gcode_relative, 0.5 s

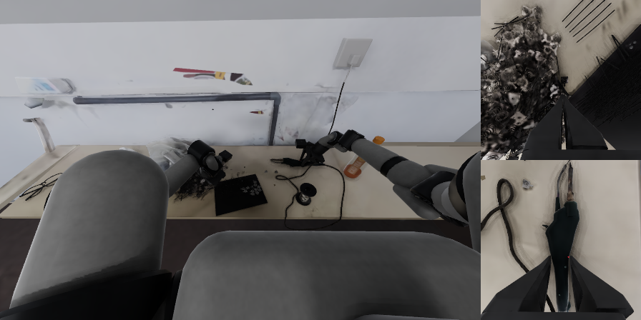R 569 -241 15, 3 42 -91, 100 -8 0, 31. L 464 177 20, 31 0 -95, -58 -79 -19, 0. Base. Camera 63 61 559, 69 0 -72, 0 -100 0

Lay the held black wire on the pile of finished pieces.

T1 G91 G1 X0.5 Y-0.5 Z0.5 A0.0 B0.0 C0.0 S49.8
T2 G91 G1 X-2.1 Y0.4 Z-2.7 A0.1 B0.3 C-0.1 S14.0
